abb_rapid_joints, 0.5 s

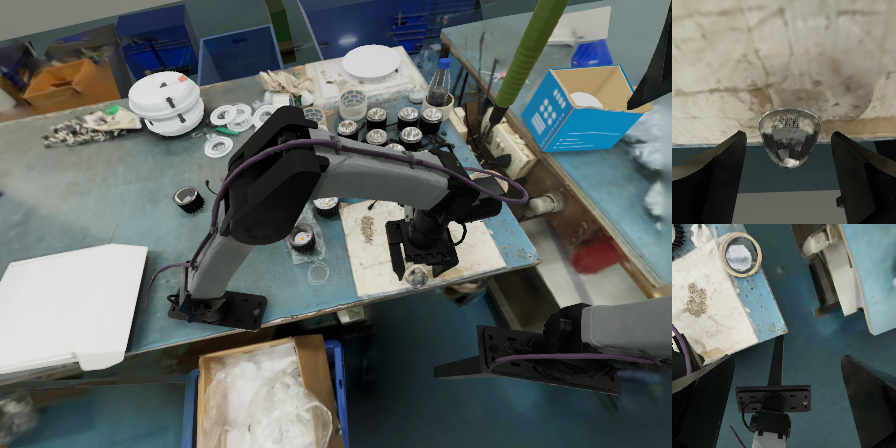R joints -12 84 111 -86 -5 -9, 275 -355 329, 51 -1 -86, -3 -100 0, 87. L joints -68 130 101 -62 0 -79, 130 -91 21, -1 3 -100, 21 -98 -3, 68. Camera -89 0 571, 49 15 -86, 16 -98 -8
T_ROB_R: MoveAbsJ [-11.9,84.4,110.9,-86.3,-5.4,-8.7], vmax, fine, tool0;
T_ROB_R: g_MoveTo 87.0;
T_ROB_L: MoveAbsJ [-67.5,130.3,100.7,-62.3,-0.1,-79.5], vmax, fine, tool0;
T_ROB_L: g_MoveTo 68.3;

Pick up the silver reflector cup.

T_ROB_L: MoveAbsJ [-67.0,130.0,98.7,-59.6,-0.3,-79.0], vmax, fine, tool0;
T_ROB_L: g_MoveTo 61.6;
